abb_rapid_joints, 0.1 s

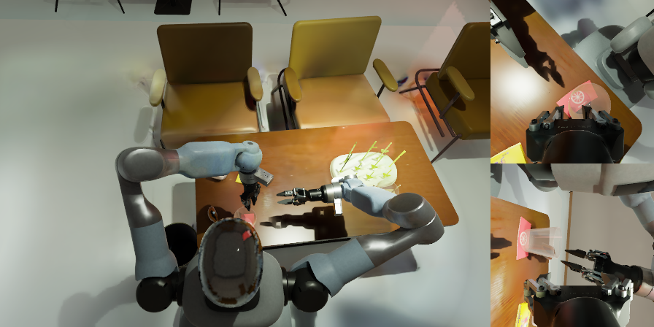R joints -100 -36 25 101 -54 34 76, 342 -171 179, -4 98 -18, -7 18 98, 92. L joints 112 81 -89 -97 -62 25 65, 325 -66 138, -23 -7 -97, -78 61 15, 34. Camera -95 -15 1231, 50 -2 -87, -1 -100 2
T_ROB_R: MoveAbsJ [-100.4,-36.0,24.6,100.5,-54.0,34.0,76.4], vmax, fine, tool0;
T_ROB_R: g_MoveTo 91.8;
T_ROB_L: MoveAbsJ [111.6,80.7,-88.5,-96.9,-62.4,25.1,65.3], vmax, fine, tool0;
T_ROB_L: g_MoveTo 33.7;

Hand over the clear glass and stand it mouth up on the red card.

T_ROB_R: g_MoveTo 92.3;
T_ROB_L: MoveAbsJ [108.3,80.1,-90.1,-95.2,-63.2,24.9,69.3], vmax, fine, tool0;
T_ROB_L: g_MoveTo 60.4;
